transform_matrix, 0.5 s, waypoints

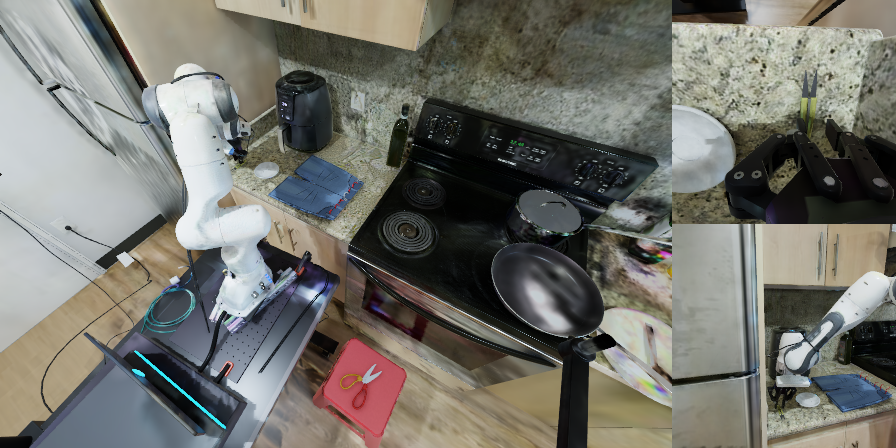R 465 425 33, 3 15 -99, 11 98 16, 31. Camera -260 -488 881, 54 27 -80, 44 -90 -1
matrix: -0.993 0.113 0.028 0.465 0.116 0.981 0.153 0.425 -0.011 0.155 -0.988 0.033; gripper: 0.031

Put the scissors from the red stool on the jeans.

matrix: -0.995 0.100 0.015 0.455 0.101 0.985 0.136 0.396 -0.002 0.137 -0.991 0.115; gripper: 0.070
